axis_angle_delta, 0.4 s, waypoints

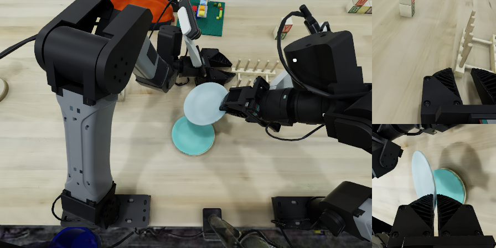R 222 -28 122, 35 59 -73, -17 -73 -67, 4. L 395 -66 28, 17 -95 -25, -98 -19 8, 32. Camera 22 57 530, 36 1 -93, 1 -100 -1

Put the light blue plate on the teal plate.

right position: -3.3 1.6 -3.4; rotation: 0.79 0.51 0.34 8.2; gripper: 0.0
left position: -0.2 1.0 3.8; rotation: -0.35 -0.88 -0.31 3.9; gripper: 3.8
